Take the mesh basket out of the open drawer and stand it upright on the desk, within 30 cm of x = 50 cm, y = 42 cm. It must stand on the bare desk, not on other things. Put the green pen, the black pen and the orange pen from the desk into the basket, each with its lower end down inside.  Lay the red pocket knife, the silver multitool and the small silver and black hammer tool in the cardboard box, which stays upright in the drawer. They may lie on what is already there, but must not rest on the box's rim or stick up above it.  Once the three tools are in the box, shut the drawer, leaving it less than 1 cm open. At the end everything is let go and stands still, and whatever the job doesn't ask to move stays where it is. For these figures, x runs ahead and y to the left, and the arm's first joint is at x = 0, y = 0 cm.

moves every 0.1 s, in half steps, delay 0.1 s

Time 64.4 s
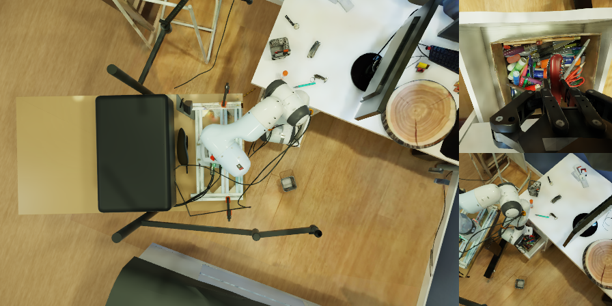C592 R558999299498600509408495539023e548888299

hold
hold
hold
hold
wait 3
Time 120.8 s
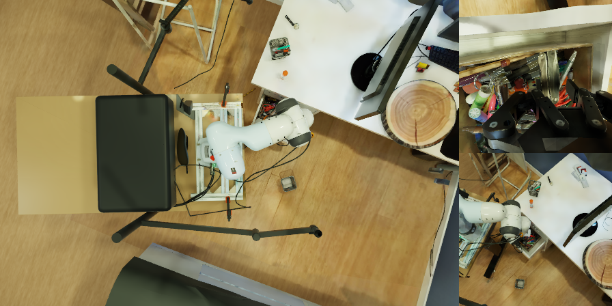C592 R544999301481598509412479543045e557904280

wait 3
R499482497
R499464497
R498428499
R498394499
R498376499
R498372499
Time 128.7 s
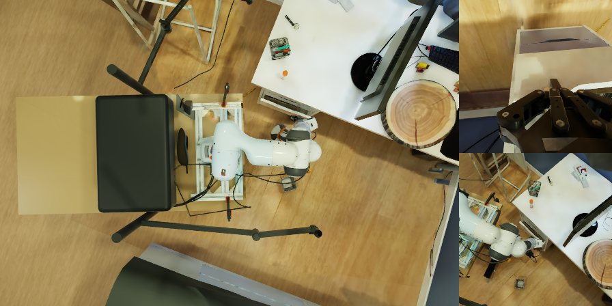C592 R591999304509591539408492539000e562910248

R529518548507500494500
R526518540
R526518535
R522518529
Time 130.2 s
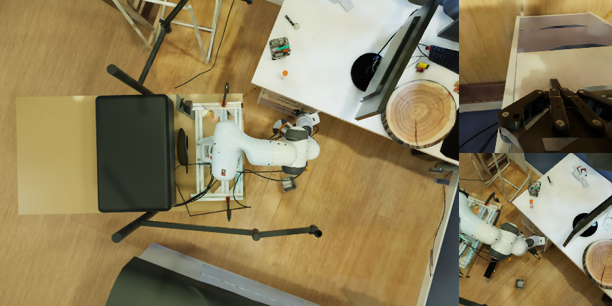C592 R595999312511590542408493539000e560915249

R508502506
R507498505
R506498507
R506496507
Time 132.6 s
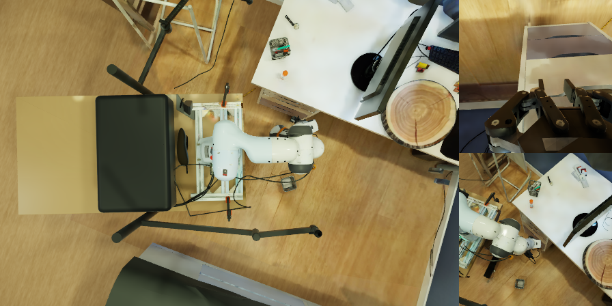C592 R592999297514592537409498541047e564896253

R458400421480504506540
R466422428483504504532
R472444438488504503523
R477460447490506502515e495446502
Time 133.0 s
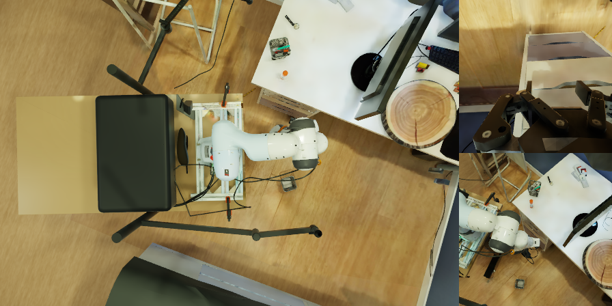C592 R588999292513594532409499540081e565883256

R483470453491506500506
R486476457491504500500
R487476464494504499500
R490474467494504499500
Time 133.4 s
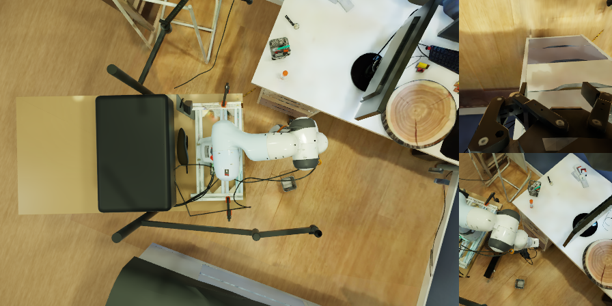C592 R587999291512594530409499541088e565881256

R492474468496504500500
R492474468496504500500
R493474466496504500500
R493474466496504500500
R493474466496504500500
R493474466496504500500
R493474466496504500500
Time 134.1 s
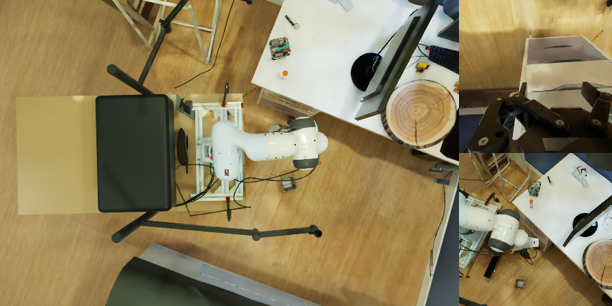C592 R587999291512594530409499541088e565880256

R493476466496504500500
R490482472
R490490483
R492498494
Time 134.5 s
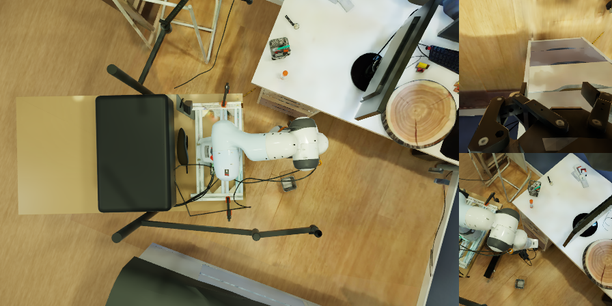C592 R587999286513595528409500542088e564877256

R495504502
R497506503
R498506504
R500506504
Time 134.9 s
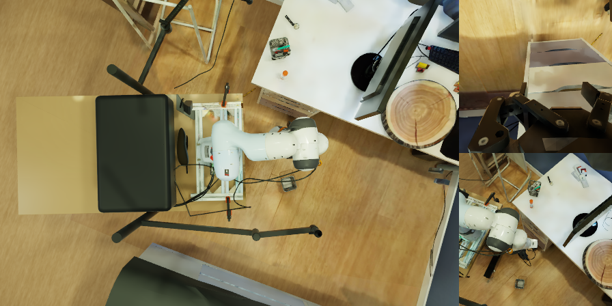C592 R586999286513595528410500543088e564876256

R500506504
R500506504
R500506504
R500506504
R501506503
R501506503
R500506500
R501506498
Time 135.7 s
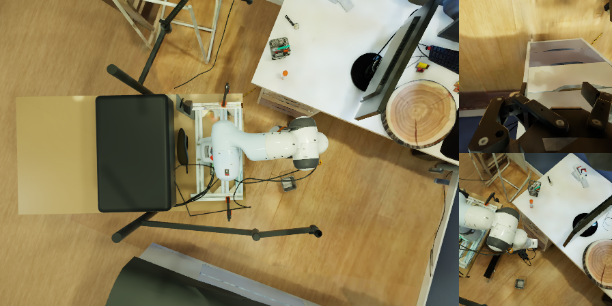C592 R586999287513595528409500542088e564876257

R501506498
R501506498
R501506498
R501506498
R501506498
R501506498
R502506501
R502504501
R504504502
R506502502
R506502501
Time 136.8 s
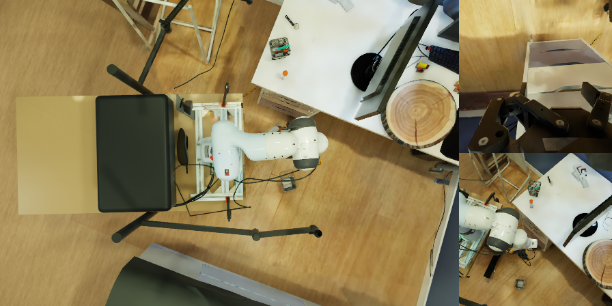C592 R586999287513595528409499542088e564877257

done
